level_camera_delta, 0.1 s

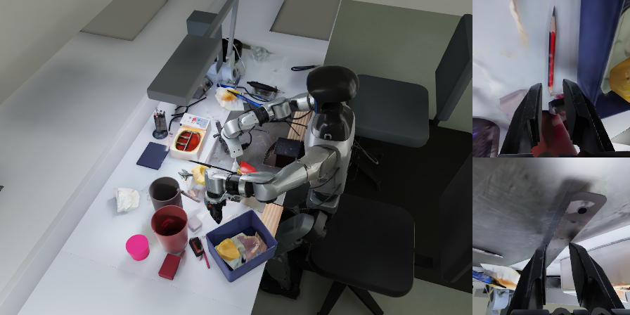R -50 1100 1039, -22 85 47, -89 3 -45, 20. L -68 1070 657, 1 97 -25, 39 -24 -89, 18. Camera 1125, 0 76 65, 100 0 0

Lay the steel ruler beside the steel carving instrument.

R495492500500501503480 L500500500500500500499
